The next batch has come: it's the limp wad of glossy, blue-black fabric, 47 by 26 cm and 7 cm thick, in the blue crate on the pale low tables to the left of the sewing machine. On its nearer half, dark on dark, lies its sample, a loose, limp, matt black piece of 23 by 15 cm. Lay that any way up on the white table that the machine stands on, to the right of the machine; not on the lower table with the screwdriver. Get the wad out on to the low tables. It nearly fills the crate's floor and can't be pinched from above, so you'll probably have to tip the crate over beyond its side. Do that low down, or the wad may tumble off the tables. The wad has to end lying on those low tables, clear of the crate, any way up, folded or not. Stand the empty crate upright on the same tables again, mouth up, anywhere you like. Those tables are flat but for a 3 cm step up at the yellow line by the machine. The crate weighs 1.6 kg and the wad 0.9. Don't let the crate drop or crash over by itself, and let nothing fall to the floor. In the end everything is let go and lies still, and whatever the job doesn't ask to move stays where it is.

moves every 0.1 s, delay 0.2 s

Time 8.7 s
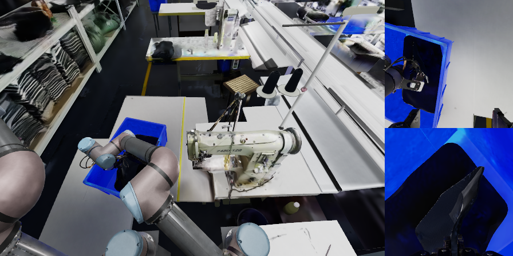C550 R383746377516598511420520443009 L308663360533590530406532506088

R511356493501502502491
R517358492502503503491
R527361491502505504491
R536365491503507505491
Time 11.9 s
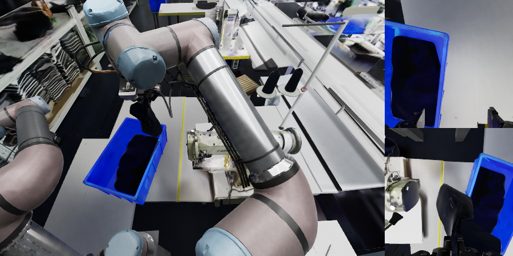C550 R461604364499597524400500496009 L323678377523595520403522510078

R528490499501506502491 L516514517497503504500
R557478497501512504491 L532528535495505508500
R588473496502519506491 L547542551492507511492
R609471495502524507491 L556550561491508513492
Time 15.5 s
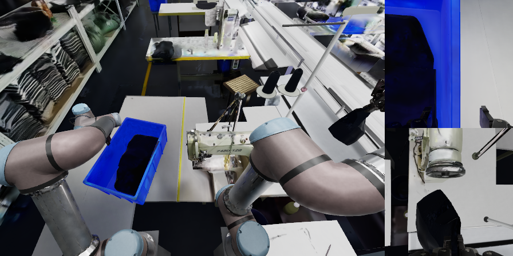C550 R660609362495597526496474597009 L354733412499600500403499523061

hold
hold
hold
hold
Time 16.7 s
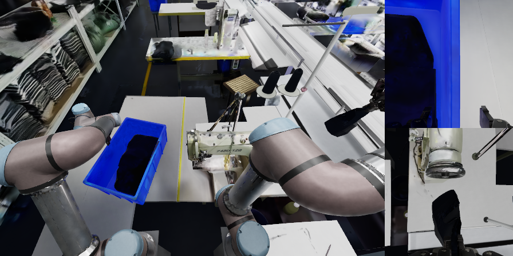C550 R659609362495597526496474597009 L354732412499600500403499523061

hold
hold
hold
hold
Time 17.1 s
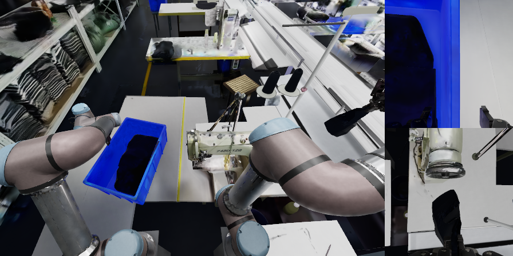C550 R659609362495597526496474597009 L354732412499600500403499523061

hold
hold
hold
hold
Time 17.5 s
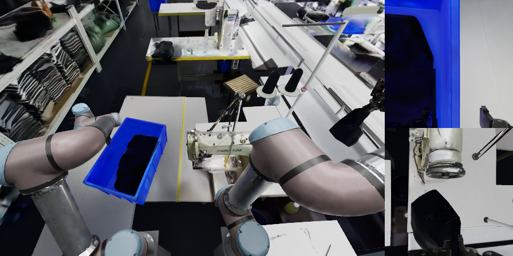C550 R659609362495597526496474597009 L354732412499600500403499523061

hold
hold
hold
hold
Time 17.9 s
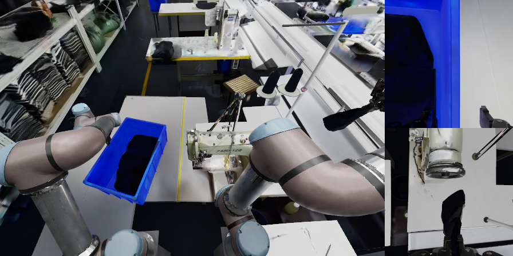C550 R659609362495597526496474597009 L354732412499600500403499523061

hold
hold
hold
hold
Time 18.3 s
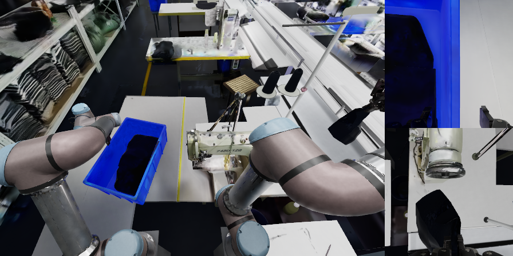C550 R659609362495597526496474597009 L354732412499600500403499523061

hold
hold
hold
hold
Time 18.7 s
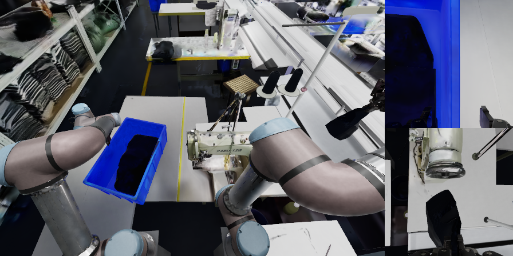C550 R659609362495597526496474597009 L354732412499600500403499523061

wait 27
R502528492497503503492
R505557484495506506492
R507584475492509508492
R508601470490511510492
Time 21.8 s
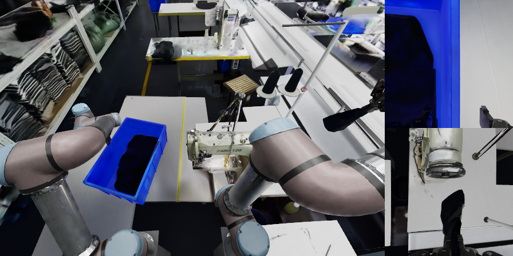C550 R659610362494597525496475597009 L354732412499600500403499523061

R507610469490511510492
R506615469490510510492
R504618473491508508492
R502619477492506507492
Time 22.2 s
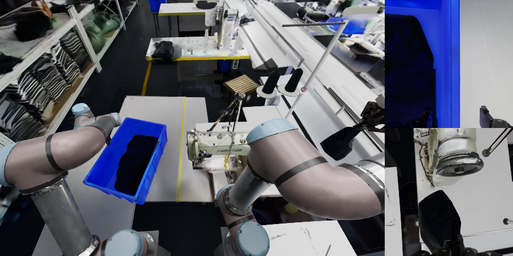C550 R662633355489598519506482598009 L354732412499600500403499523061

R500621482494504505492
R498622486495502504492
R498624489496501503492
R497624490496500503492
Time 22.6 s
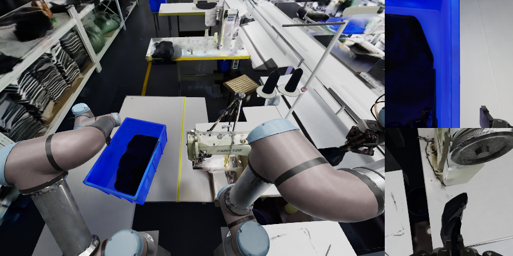C550 R663661350484598513512489599009 L354732412499600500403499523061

R496622492496500502492
R496620494496500502492
R496609503497500502492
R496599512497500502492
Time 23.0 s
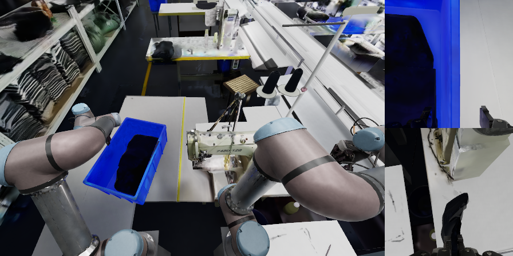C550 R663690347482598510513493599009 L354732412499600500403499523061

R496579529
R496563543
R496547556
R496536566
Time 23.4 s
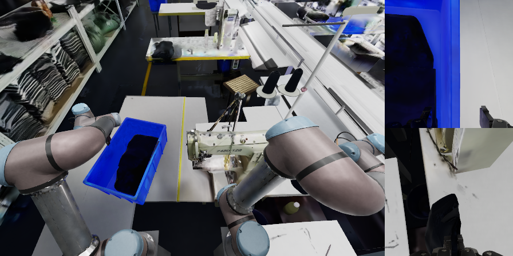C550 R663714350481598507513495599009 L354732412499600500403499523061

R499530572
R500529574
R500532574
R501536572
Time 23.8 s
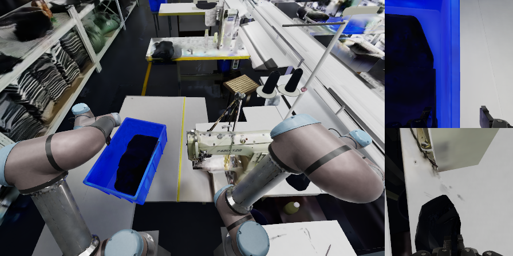C550 R662724365480598507513496599009 L354732412499600500403499523061

R501541570502500500492
R501545567
R502547563504500500492
R502548560504501500492
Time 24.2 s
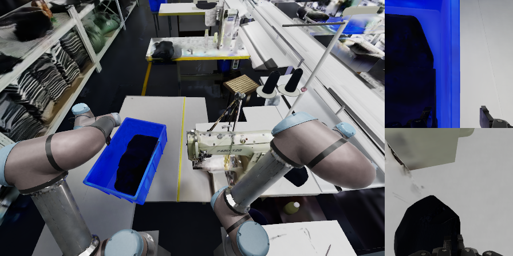C550 R662732382480598507513496599009 L354732412499600500403499523061

R503546555505501501492
R504543552505501501492
R504539549504501501492
R505536547504501501492
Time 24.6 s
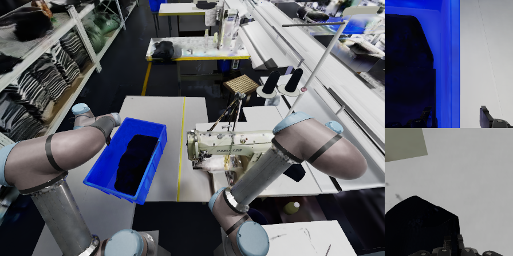C550 R663743396480598510514492599009 L354732412499600500403499523061

R505534545504501500492
R506533544504501500492
R504525533503500500492
R503517523
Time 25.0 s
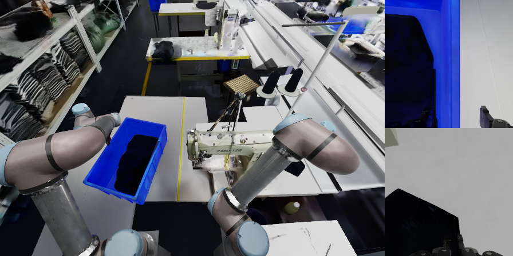C550 R664752408480597514515489598009 L354733412499600500403499523061

R501510513501500500535
R500506507501500500535
R500503504500500500535
R499502502500500500535
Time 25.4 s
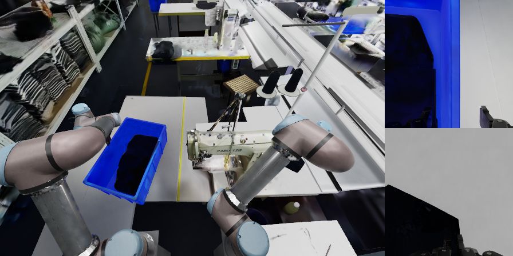C550 R665756414480597516515487598009 L354733412499600500403499523061

R499501501500500500527
R499501501500500500513
hold
hold
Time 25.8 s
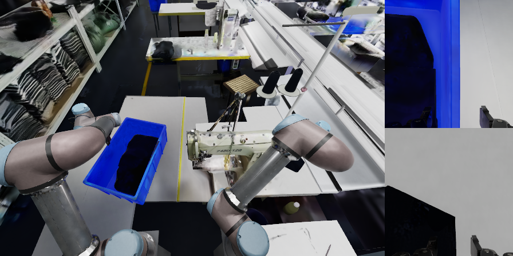C550 R665757415480597516515487598044 L354733412499600500403499523061

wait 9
R502480499500500500510 L499512500
R503459499500500500510 L498524500
R506435496500500500520 L498534500
R509417494500500500520 L497540499500499500500
R511404490500500500525 L497539499
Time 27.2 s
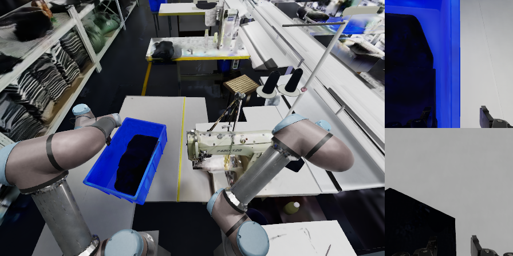C550 R665754414479597516515487598048 L354735412499600500403499523061

R512397486501500500522 L498538499
R514389482501500500526 L499535499
R515384478501500499524 L499533499
R511410482500500499515 L499532500
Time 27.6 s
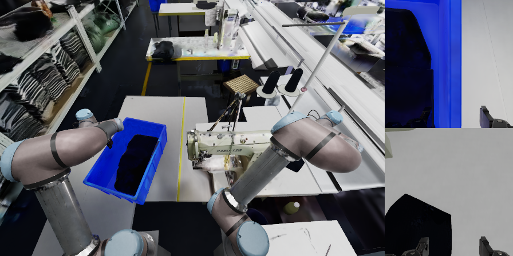C550 R667733412479597516515487598069 L353744412499600500403499523061

R508437487500500499512 L499532500
R505463492 L499524500500500500460
R503480496 L500516500500500500460
R502489498 L500509499500500500460
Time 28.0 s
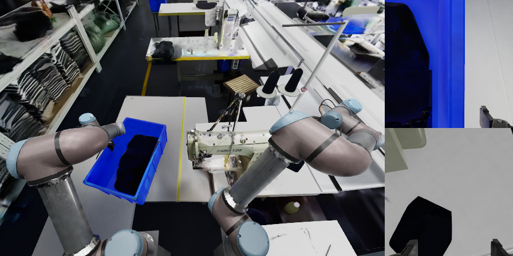C550 R670711408479597516515487598088 L353752412499600500403499522061

R502493499 L500505499
R502496500 L500503499500500500460
R501498500 L500502500500500500464
L499501500500500500479
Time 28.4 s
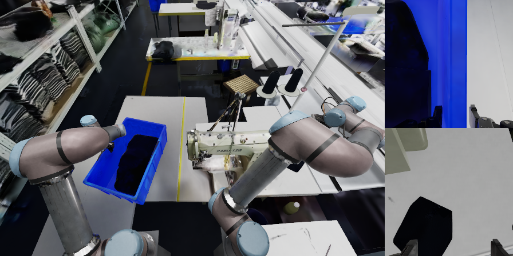C550 R670707407479597516515487598088 L353755412500600500403499522029

L499500500500500500479
L499500500500500500481
L499500500500500500481
L499500500500500500481
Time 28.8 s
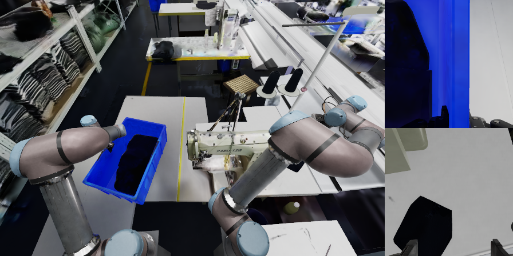C550 R671707407480597516515487598088 L354755412500600501403500522019

hold
R499502500
R499502500
R499502500
R499502500
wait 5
L503481500501500507490
L507462499503500514490
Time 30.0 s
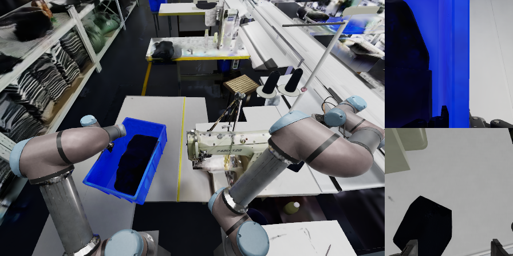C550 R670707407480597516515487598088 L354755412500600501403499523019

L512443500504500522490
L516428503506500526490
L516420510508501530490
L517417516509503532490
L514416527510505535490
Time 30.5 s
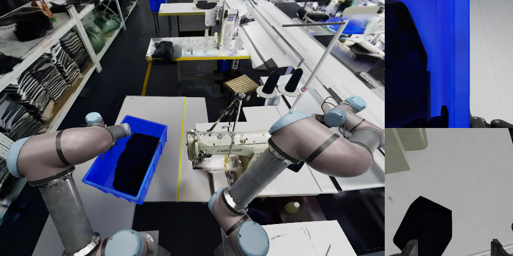C550 R670707407480597516515487598088 L356745411485599502404485523020

L512415535511508536490
L506419548511510536490
L501423558512513534490
L494431570512515531490
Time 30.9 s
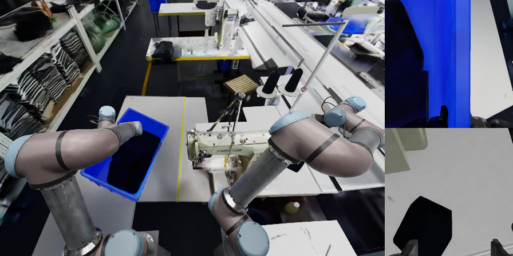C550 R670707407480597516515487598088 L360727416458590509413457525021

L488437579512517528490
L480448589511520524490
L474457594510521520481
L467464597510524517481
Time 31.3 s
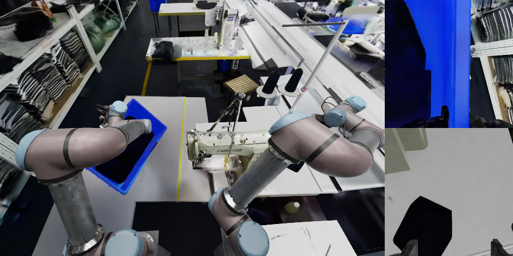C550 R670707407480597516515487598088 L358711432438575523431434530019

L462470597510525515481
L461478590510526514490
L462483584511527513490
L470490565512525514490
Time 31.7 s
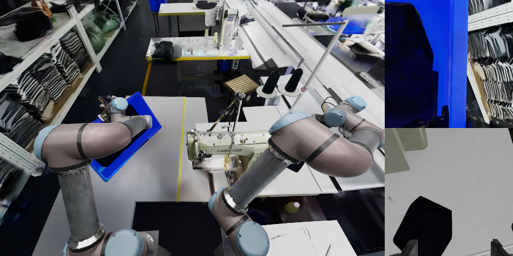C550 R670707407480597516515487598088 L351704454434563541448423537018

L477495549514523514490
L492500524516519515490
L504502504518515516490
L516504486518510516490
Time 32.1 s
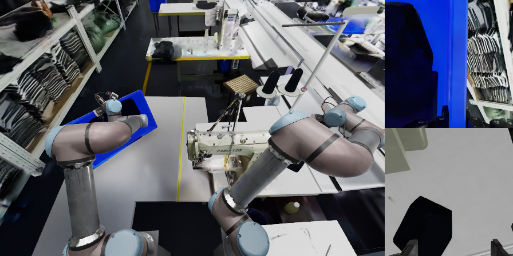C550 R670707407480597516515487598088 L343704471439552559465415539018

L524506472517506515490
L529509466515503513490
L531511463514502512490
L531513464512501510490
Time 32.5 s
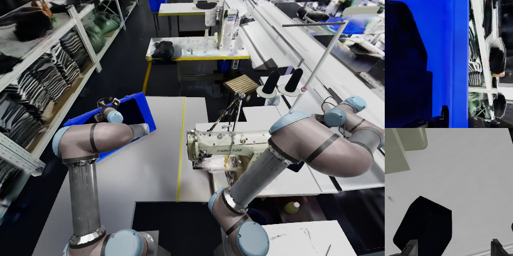C550 R670707407480597516515487598088 L345705469439534572481406528019

L530514465511501510490
L529512467510501509490
L528510468510501509490
L522508477507500506490
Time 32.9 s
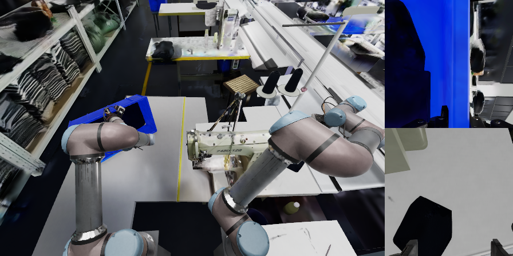C550 R670707407480597516515487598088 L352706461437520575490402517020

L515506485504500504490
L510503492502500502490
L507504497
L500500500
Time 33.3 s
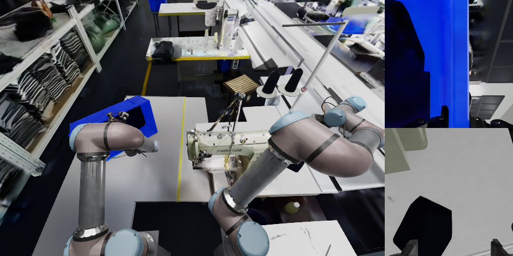C550 R670707407480597516515487598088 L357707454436511576496401510020

hold
hold
hold
L505500496501500501490
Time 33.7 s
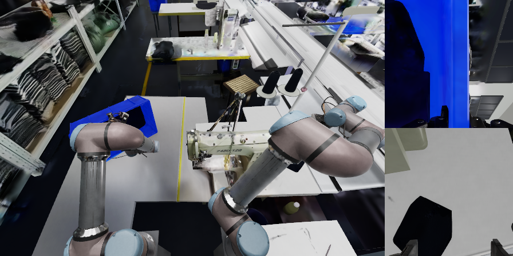C550 R670707407480597516515487598088 L357707454436510576496401510020

L510499490503500502490
L515499485505500504490
L519498481506500505490
L521498479506501505490
L522498479506501506490
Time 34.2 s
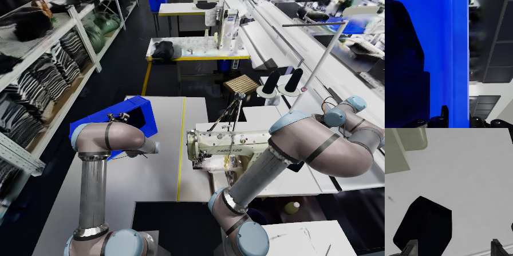C550 R670707407480597516515487598088 L359707452436507576498400508020

L523499478506501506490
L523499478507501506490
L522499478507501506490
L522499478507500506490
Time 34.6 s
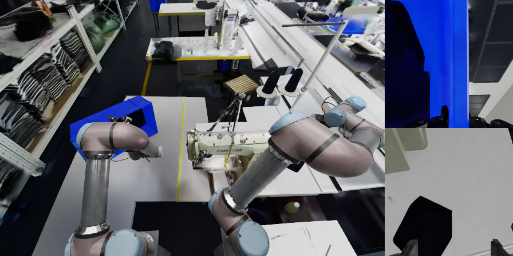C550 R670707407480597516515487598088 L363706447436500577503400502020

L522499478507500506490
L522500478507500507490
L522500478507501507490
L521500479507501507490
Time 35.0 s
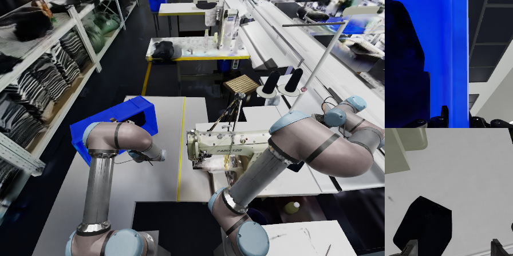C550 R670707407480597516515487598088 L368706441436491576508400495020

L521501479507501506490
L521501479507501506490
L521501480507500506490
L521502480507500506490
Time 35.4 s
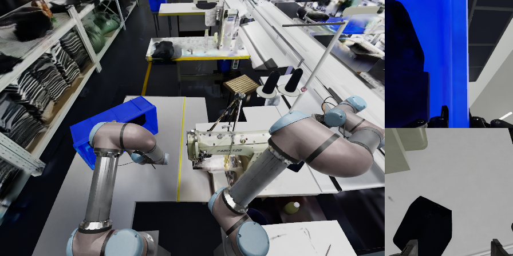C550 R670707407480597516515487598088 L373705436437483576513402489020

L520502480507500506490
L520502480507500506490
L520502480506501506490
L520502480506501506490
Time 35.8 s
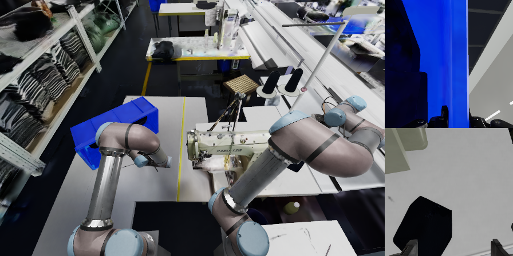C550 R670707407480597516515487598088 L377706430438475574518403483020

L519502480507501506490
L519502480507500506490
L519502480507500506490
L519502481507500506490
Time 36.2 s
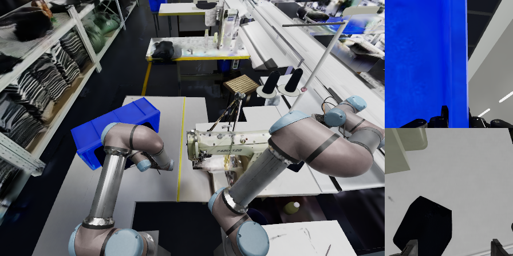C550 R670707407480597516515487598088 L382707425439468573523405478020

L519502481508500506490
L519502481508501506490
L515501485506501505490
L511499490505501503490
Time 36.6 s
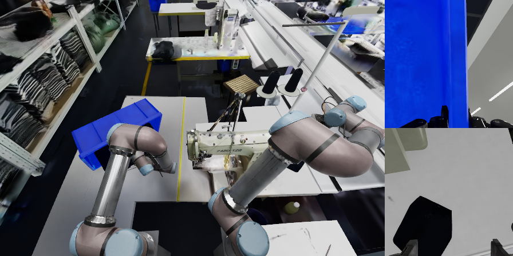C550 R670707407480597516515487598088 L386708420441462571528408473020

L508498495503501502490
L505497498
L504497500
L503497501
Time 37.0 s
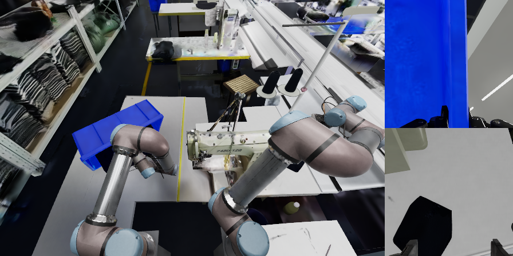C550 R670707407480597516515487598088 L388709417442457569531410470020

L503497501
L502497501
L501498501
hold
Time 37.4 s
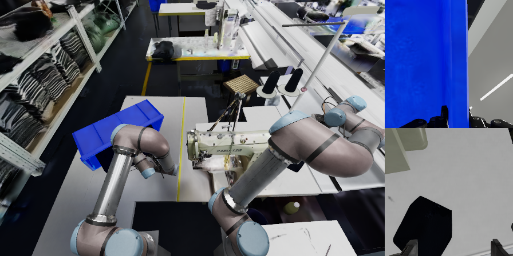C550 R670707407480597516515487598088 L389708417443457569531410469020

hold
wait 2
L496496504
L493492508
L490489511
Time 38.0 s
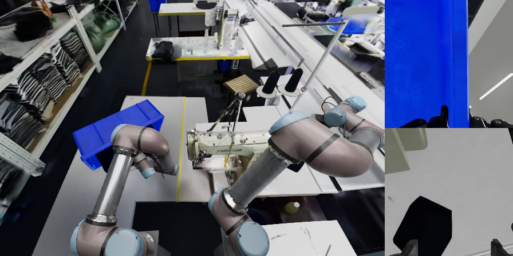C550 R670707407480597516515487598088 L389708417443456570531410469020

L488487513
L487487515500500500478
L486486515500500500478
L486487516500500499476
